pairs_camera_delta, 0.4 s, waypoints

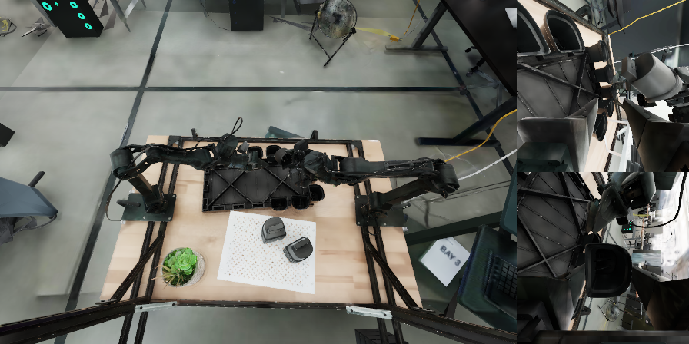R 118 -50 806, -60 -32 73, -22 -81 -54, 62. L 22 -25 870, 92 16 35, 37 -17 -91, 36. Camera 941, 0 -43 -90

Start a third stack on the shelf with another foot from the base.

R: position x=-18 y=+43 z=-38 rotation rx=+19.9 ry=-10.2 rz=-2.9 grip=-15 | L: position x=-12 y=-10 z=-48 rotation rx=-18.5 ry=+23.2 rz=-12.4 grip=-1
